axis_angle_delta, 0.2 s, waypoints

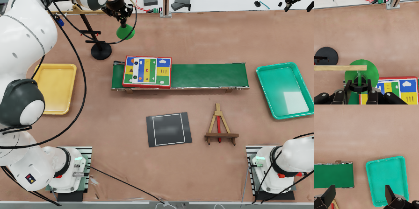R 587 -542 409, -4 0 -100, -4 -100 0, 88. L 619 210 361, 21 -2 -98, -10 -100 0, 31. Camera -39 29 1042, 32 3 -95, -1 -100 -3

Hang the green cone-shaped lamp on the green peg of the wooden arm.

right position: 0.0 0.0 0.0
left position: 0.9 0.0 -1.4; rotation: 0.20 -0.83 0.52 0.6; gripper: 0.0
